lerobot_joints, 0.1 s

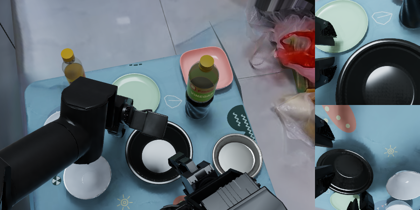R joints -44 -37 95 -125 40 72 47, 366 -59 95, 44 16 -88, 83 29 47, 34. L joints -70 10 -110 -54 4 17 -36, 559 36 22, 28 -16 -95, -82 48 -32, 22. Camera 167 39 921, 41 -9 -91, -22 -97 0
{"right_j1.pos": -44.0, "right_j2.pos": -37.3, "right_j3.pos": 94.8, "right_j4.pos": -125.1, "right_j5.pos": 39.8, "right_j6.pos": 71.8, "right_j7.pos": 46.6, "right_grip.pos": 42, "left_j1.pos": -69.7, "left_j2.pos": 10.5, "left_j3.pos": -110.4, "left_j4.pos": -53.8, "left_j5.pos": 3.9, "left_j6.pos": 16.8, "left_j7.pos": -36.1, "left_grip.pos": 27}

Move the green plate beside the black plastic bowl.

{"right_j1.pos": -44.0, "right_j2.pos": -37.3, "right_j3.pos": 94.8, "right_j4.pos": -125.1, "right_j5.pos": 39.8, "right_j6.pos": 71.8, "right_j7.pos": 46.6, "right_grip.pos": 42, "left_j1.pos": -69.2, "left_j2.pos": 10.1, "left_j3.pos": -110.5, "left_j4.pos": -52.8, "left_j5.pos": 3.8, "left_j6.pos": 16.4, "left_j7.pos": -35.7, "left_grip.pos": 0}
